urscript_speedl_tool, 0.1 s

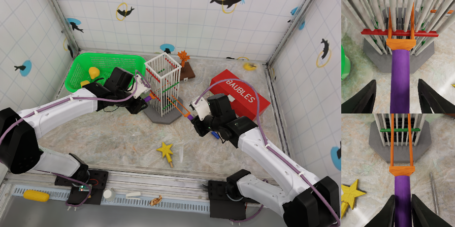R 113 680 383, -43 75 51, 77 1 64, 18. L -104 680 468, 46 79 41, 66 0 -75, 46. Camera 829, 2 85 52, 100 -2 0

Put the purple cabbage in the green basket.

speedl(in_tool([0.000, 0.000, 0.000, 0.00, 0.00, 0.00]), a=5) # right
rq_move(255) # right
speedl(in_tool([0.001, -0.003, 0.001, 0.02, -0.01, 0.06]), a=5) # left
rq_move(134) # left
